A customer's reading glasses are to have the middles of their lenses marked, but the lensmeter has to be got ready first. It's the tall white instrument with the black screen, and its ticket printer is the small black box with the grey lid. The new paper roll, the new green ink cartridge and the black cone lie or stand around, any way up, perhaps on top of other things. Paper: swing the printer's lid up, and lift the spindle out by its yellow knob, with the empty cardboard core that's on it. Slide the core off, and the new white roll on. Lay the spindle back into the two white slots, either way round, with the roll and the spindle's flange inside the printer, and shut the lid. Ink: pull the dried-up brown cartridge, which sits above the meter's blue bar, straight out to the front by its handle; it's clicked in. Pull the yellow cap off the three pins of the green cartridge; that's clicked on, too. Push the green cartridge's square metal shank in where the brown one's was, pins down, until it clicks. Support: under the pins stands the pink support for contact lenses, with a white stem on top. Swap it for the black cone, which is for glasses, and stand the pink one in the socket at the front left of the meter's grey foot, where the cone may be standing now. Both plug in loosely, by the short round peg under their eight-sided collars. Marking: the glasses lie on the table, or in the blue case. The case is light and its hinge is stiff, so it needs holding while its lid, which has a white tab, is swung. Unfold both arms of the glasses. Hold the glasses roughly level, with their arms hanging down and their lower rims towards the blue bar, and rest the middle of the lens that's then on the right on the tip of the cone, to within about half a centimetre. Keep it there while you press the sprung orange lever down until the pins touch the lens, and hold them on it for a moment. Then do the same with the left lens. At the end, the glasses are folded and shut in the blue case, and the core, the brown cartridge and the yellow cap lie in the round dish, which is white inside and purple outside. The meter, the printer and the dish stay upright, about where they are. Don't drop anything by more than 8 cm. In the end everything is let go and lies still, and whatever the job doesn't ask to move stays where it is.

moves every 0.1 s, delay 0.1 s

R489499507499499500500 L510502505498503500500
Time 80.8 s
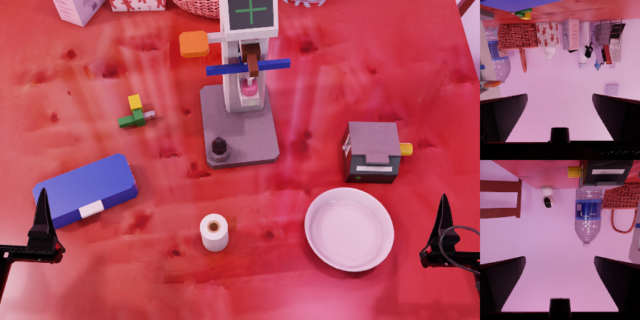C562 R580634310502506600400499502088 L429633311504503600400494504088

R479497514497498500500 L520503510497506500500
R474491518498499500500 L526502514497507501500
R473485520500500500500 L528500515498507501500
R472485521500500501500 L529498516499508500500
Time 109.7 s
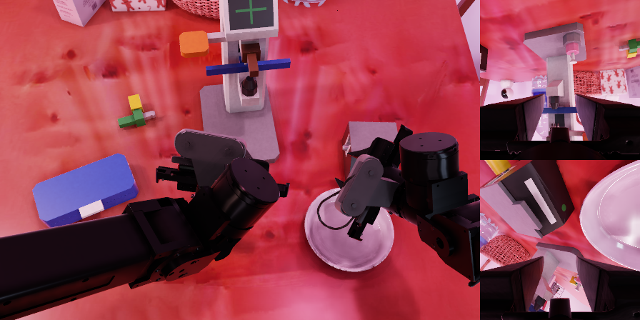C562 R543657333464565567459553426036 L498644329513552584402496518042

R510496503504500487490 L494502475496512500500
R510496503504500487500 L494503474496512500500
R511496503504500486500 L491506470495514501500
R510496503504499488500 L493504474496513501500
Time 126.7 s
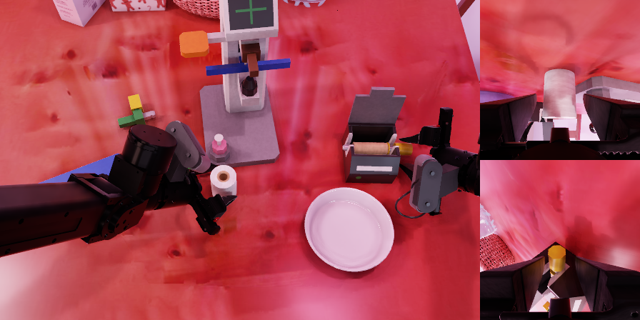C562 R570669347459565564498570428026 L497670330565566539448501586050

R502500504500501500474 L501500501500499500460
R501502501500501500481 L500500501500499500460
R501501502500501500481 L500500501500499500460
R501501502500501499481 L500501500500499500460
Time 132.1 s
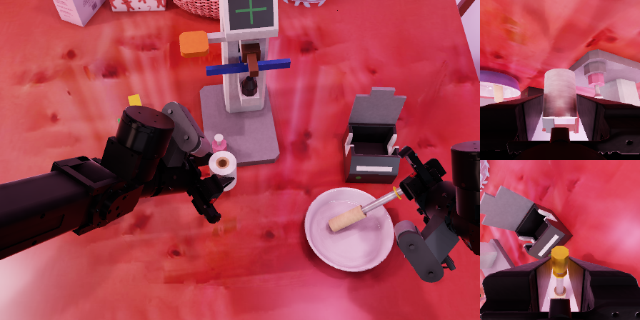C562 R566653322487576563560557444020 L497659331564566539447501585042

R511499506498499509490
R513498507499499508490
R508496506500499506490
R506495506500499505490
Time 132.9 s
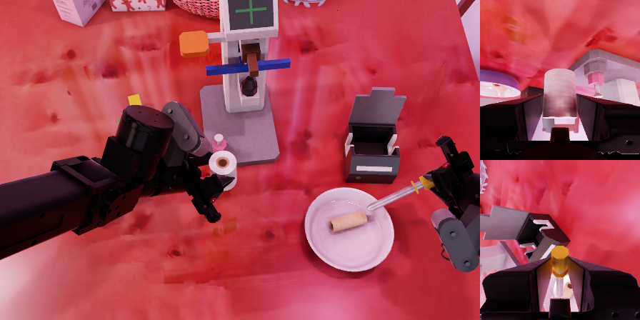C562 R573653324475576560551563441020 L497658331564566539447500585042

R506494504500499503490
R503495503
R501496503
R499497503
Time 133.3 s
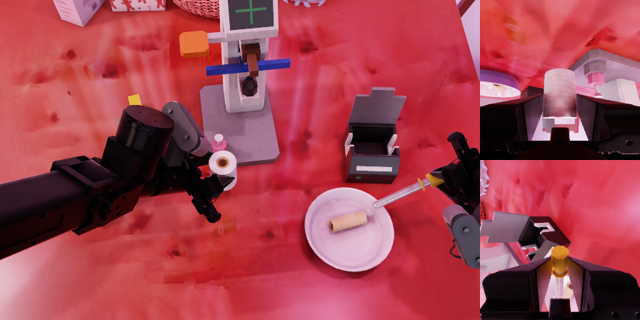C562 R574652325472576559549564441020 L497658331564566539447500585042

R500497503
R500497503
R500497503
R500497502
R500497503
R500497502
R500497502
R500497502
R500497502
R500497502
R500498501
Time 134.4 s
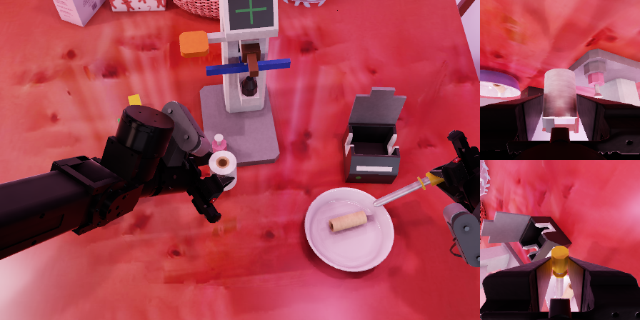C562 R574652325472575560549564441020 L497658331564566539447500585042

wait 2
R490495502501501506490 L499490500500498495490
R480489503502502511490 L498479500499496489490
R470484505504503517490 L497471501499495484490
R467483505504504519490 L496469501499494482490
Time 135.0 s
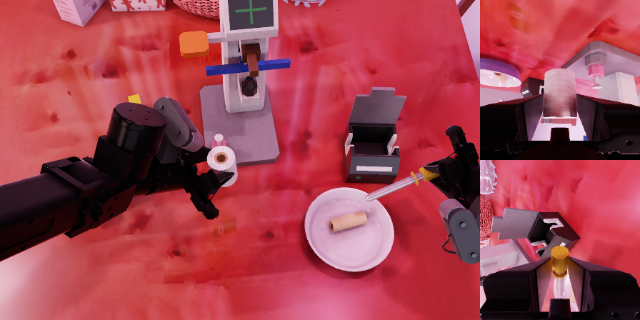C562 R568648327465570563541571443020 L496652331570559541445507583042

R465484505503505521490 L497467500499494481490
R465483506503505521490 L497466501499494480490
R466482506503505521490 L497466501498494480490
R467481506503505521490 L496466501498493481490
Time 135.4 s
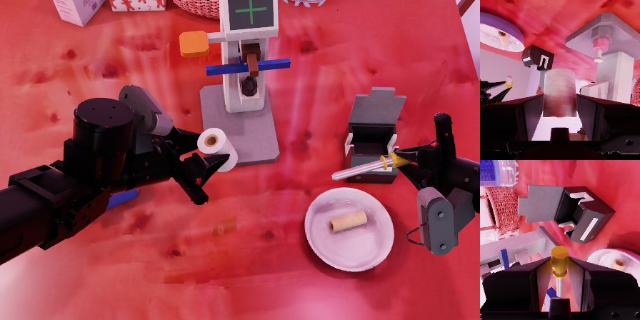C562 R555641329453557567520581446020 L495639331579541546442523578042

R467481506503505521490 L497466501498493481490
R467481506503505521490 L496466502498493481490
R468481507504506521490 L496466502499493480490
R469480508504507521490 L495466502499493480490
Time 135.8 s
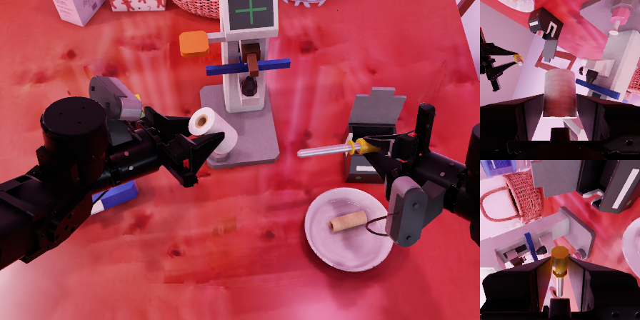C562 R542635330443541571497586449020 L494626331582523552443538573042

R470480509504507521490 L495466502499493481490
R472480509504506520490 L494467503499493482490
R483487507502505514490 L495479503499495488490
R487488506502505512490 L496483502499495490490
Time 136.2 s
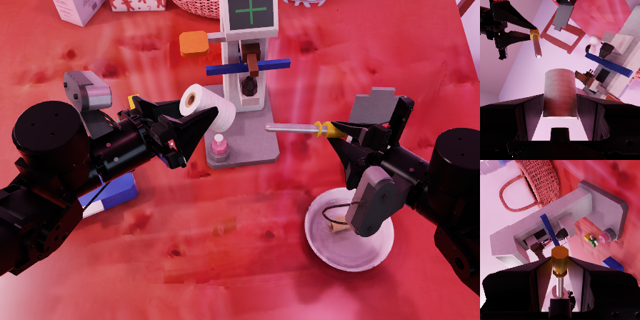C562 R531628333438524575477585453020 L493614331582505557449551569042

R487490505502505512490 L496485502498495490490
R487490504502505511490 L496484502499495490490
R490491504502504510490 L497487502499496492490
R495494504501504507490 L497492501500497495490
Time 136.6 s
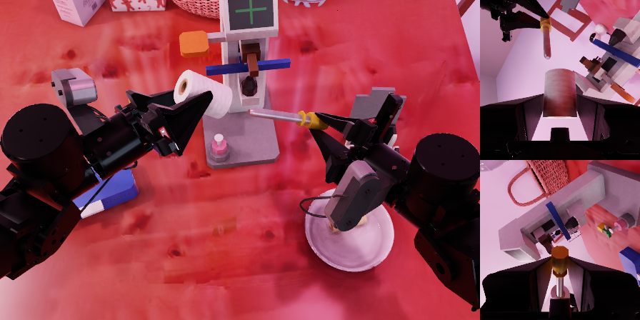C562 R525625334438515577466583455020 L492608332580497560452558566042

R496495503501504506490 L497493501500497496490
R496496503501503505490 L498493501500497496490
R496495503501503505490 L498493501500497495490
R496495503501503505490 L497493502500497495490
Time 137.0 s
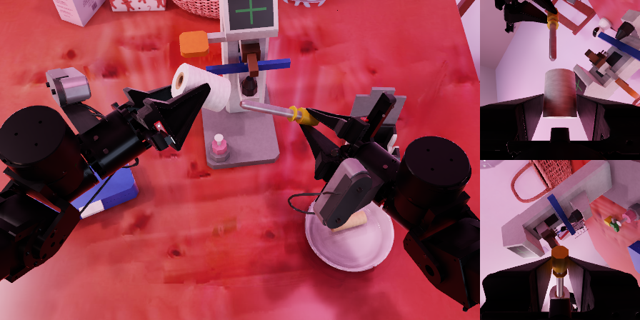C562 R523624334438512578461581456020 L491605332578493562454561565042

R496494503502504506490 L497493502500498495490
R497494504502503505490 L498494501500498496490
R500495503501503504490 L498497501
R502497503500503502490 L498499501
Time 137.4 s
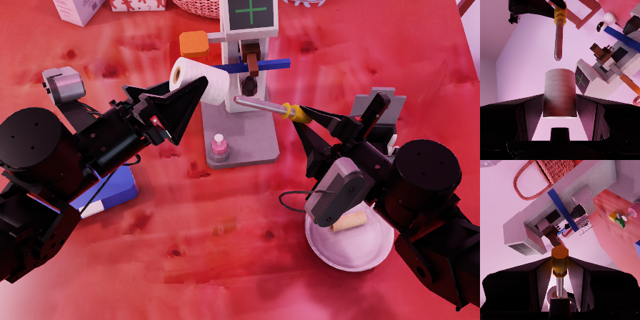C562 R521623334438509578457580457020 L491603332577490563456563564042

R502497502501503502490
R502497502 L499501501
R502497502 L499501501
R503498502 L499501501
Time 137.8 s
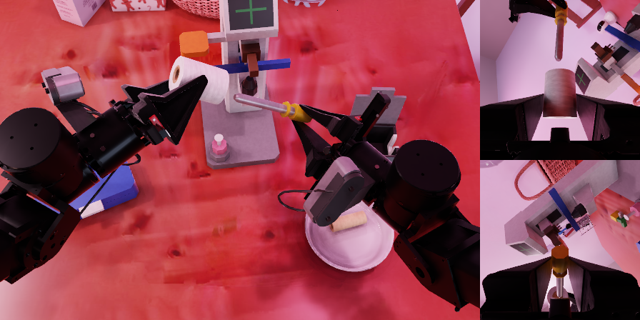C562 R521623334439508579456580458020 L491603332577490563456563564042

R503499502 L498501501
R502500502 L498501501
L499501501
L499502501
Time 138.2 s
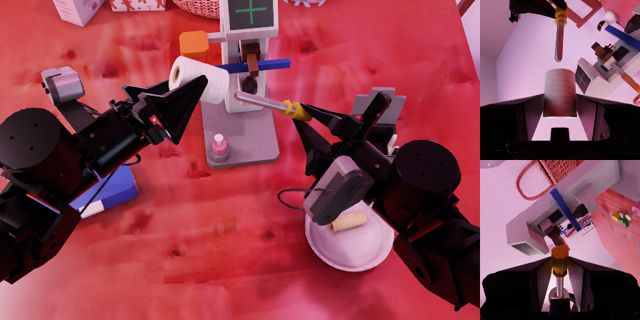C562 R521622335439507579456580459020 L491603332577489563456563564042

L499502501
L499502502
L499502502
L498502501
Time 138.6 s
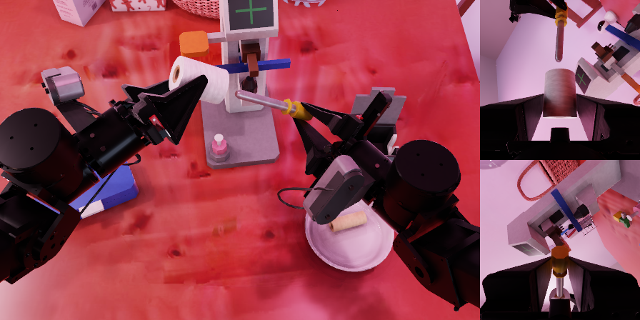C562 R521622335440506580455579459020 L491603332577489563456563564042

L498501501
L499501501
L499502501
L498502501
L504504500500498501490
L509506498501497502490
L511507499502497502490
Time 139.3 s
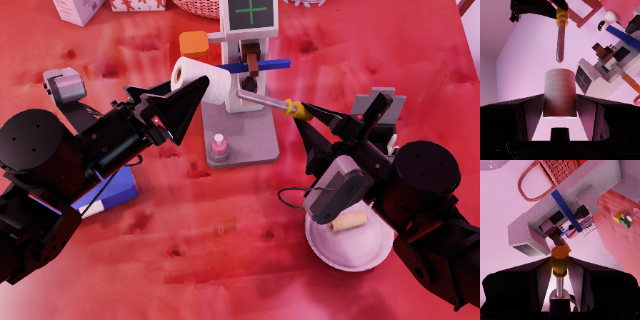C562 R521622335440507580455579459020 L493603331577490563456563564042

L509508502502497502490
L508508503501497501490
L508508503
L510509503
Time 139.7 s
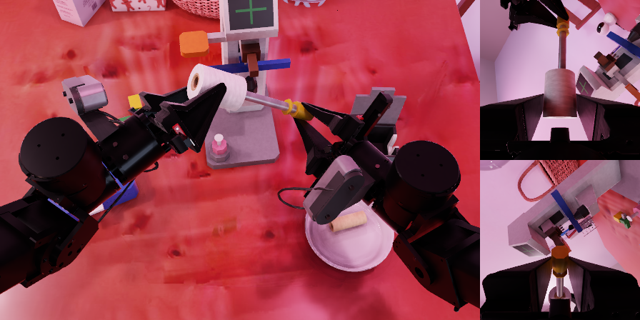C562 R521622335440507580455579459020 L497606331576490565454562564042

L512510504
L517512504
L519512504
L517510504
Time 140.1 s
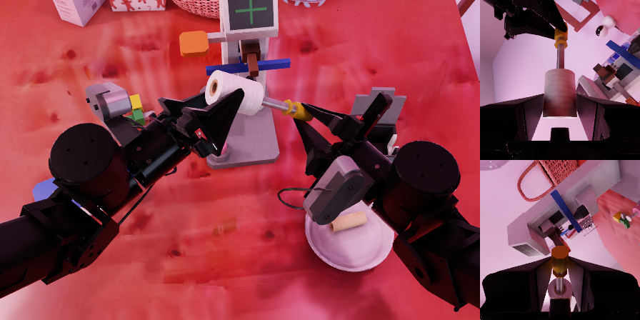C562 R521623335440507580455579459020 L503610332576490565454562563042

L509505502
L507504502
L508505502
L509506502
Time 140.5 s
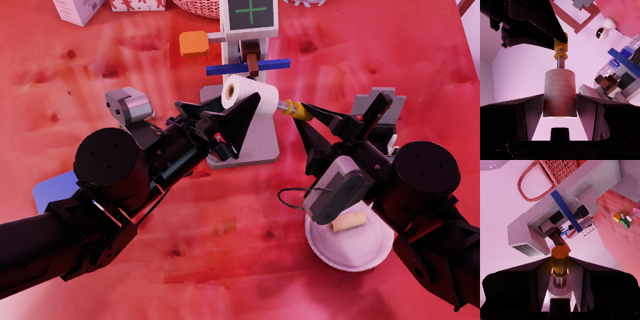C562 R521622335440507580455579459020 L507613333575490565454562563042

L507505502
L506504502
L506504502
L506504502
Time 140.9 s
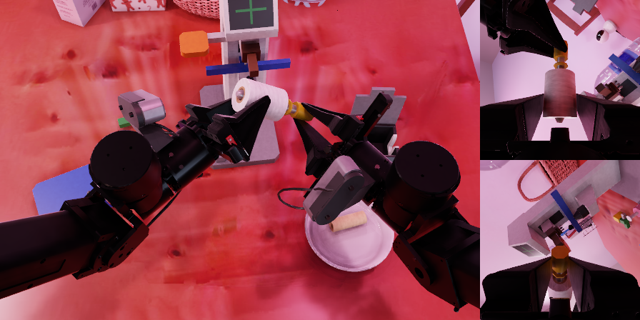C562 R521622335440507580455579459020 L509614333575490565454562563042

L506504502
L503503501
hold
hold
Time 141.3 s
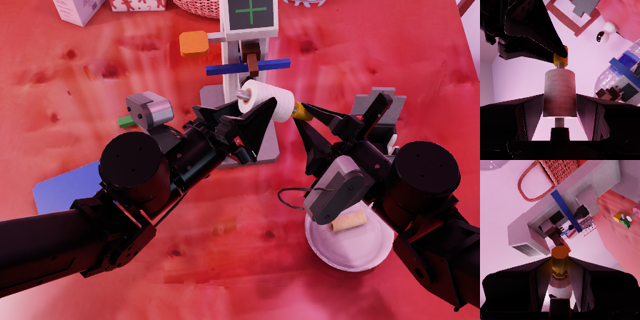C562 R521622335440507580455579459020 L511615334575490565454562563042

hold
L500500501501499501523
L500500501501500501523
L500501501501500500520
hold
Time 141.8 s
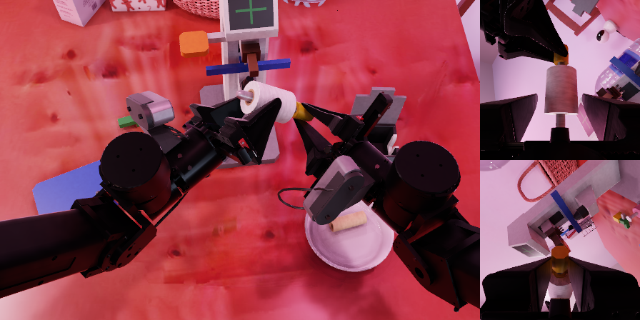C562 R521623335440507580455579459020 L511615334575489565454561564064

L499502500
L499502500
L499503500
L500503500
L500503500
L499503500
L499503500
L494504495
L489505491
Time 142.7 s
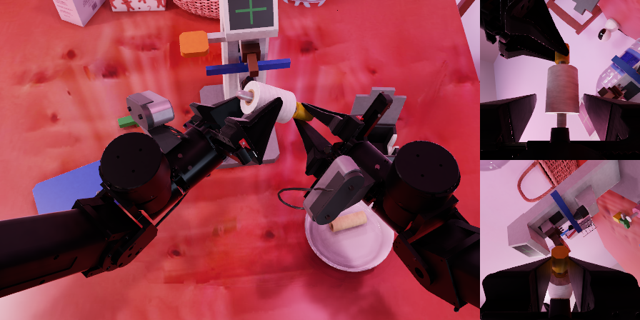C562 R521623335440507580455579459020 L511615333575489565454561564064

L483504485
L480504482
R510505503498500496490 L483504485
R521510506495500492490 L487504489
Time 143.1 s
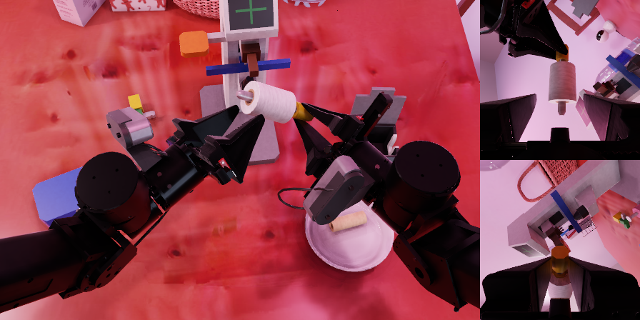C562 R523623336441508580455579459020 L504616327575489565454561564064

R529515507493500489490 L492503494
R530518507492499488490 L496502498
R529519506492499488490 L499502500
R530519506493499488490 L499503500
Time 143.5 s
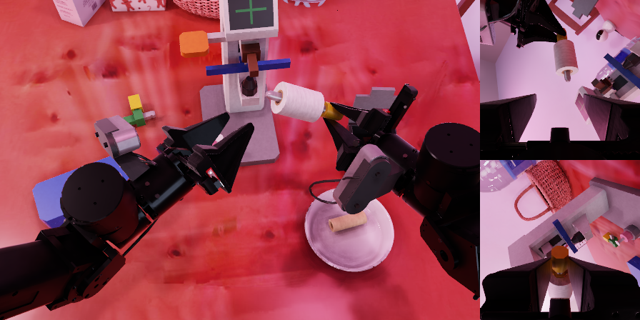C562 R535629339445524580465580452020 L503616326575488565454561565064

R531518506493499488490 L499503500
R531518507492499487490 L499503500
R530519507492498487490 L499503500
R531521506491498488490 L499503500
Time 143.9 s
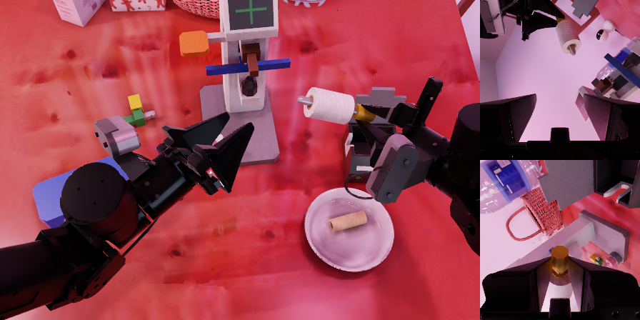C562 R548635343451539578476580445020 L503616325575488565454561565064

R531521505492498488490 L499502500
R530520505492498488490
R530519506492498488490
R529518505492498489490
